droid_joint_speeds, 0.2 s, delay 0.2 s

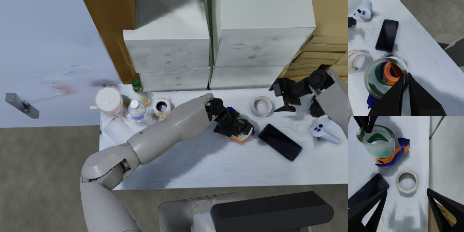R joints -19 -56 32 91 -3 -11 73, 525 -310 115, 0 54 -84, 100 -1 0, 89. L joints 48 25 -78 -91 4 15 67, 411 -131 100, -37 -50 -78, -79 61 -1, 11. Camera 187 141 1253, 27 -3 -96, -13 -99 0

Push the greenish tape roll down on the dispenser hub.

[0.00, 0.00, 0.00, 0.00, 0.00, 0.00, 0.00, 0.00, -0.02, -0.03, -0.02, 0.06, -0.02, -0.03, -0.03, 1.00]
